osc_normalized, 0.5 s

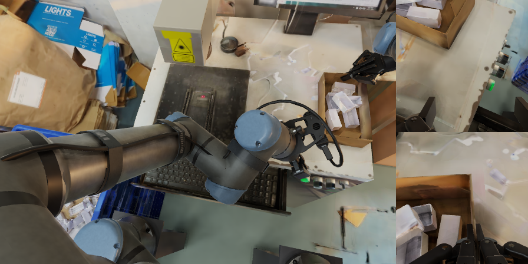R 646 -344 44, -5 66 -75, 100 3 -4, 4. L 325 -185 97, 22 -48 -85, -91 -42 1, 87. Camera 75 -5 755, 38 16 -91, 19 -98 -9

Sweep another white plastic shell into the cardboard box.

[-0.001, 0.002, 0.003, 0.000, 0.000, 0.000, 0.40, 0.000, 0.000, 0.000, 0.000, 0.000, 0.000, -0.99]
